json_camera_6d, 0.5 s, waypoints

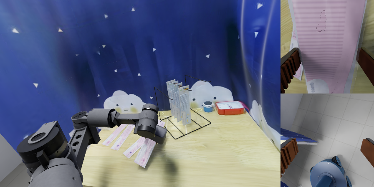R 455 206 -275, 64 50 59, 20 63 -75, 68. L 59 242 703, 8 63 78, 87 33 -36, 59. Base. Head 56 32. Camera 596, -24 -88 -40
{"right": {"position": [0.455, 0.206, -0.275], "rotation": [0.743, -0.596, -0.304, 0.200, 0.631, -0.750], "gripper": 0.068}, "left": {"position": [0.059, 0.242, 0.703], "rotation": [0.482, -0.706, 0.519, 0.872, 0.331, -0.360], "gripper": 0.059}, "base": [0.000, 0.000, 0.000], "head": [0.977, 0.559]}

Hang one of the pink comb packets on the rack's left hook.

{"right": {"position": [0.455, 0.206, -0.275], "rotation": [0.744, -0.595, -0.304, 0.198, 0.631, -0.750], "gripper": 0.068}, "left": {"position": [0.097, 0.209, 0.642], "rotation": [0.032, -0.958, 0.285, 0.999, 0.025, -0.028], "gripper": 0.049}, "base": [0.000, 0.000, 0.001], "head": [0.976, 0.559]}
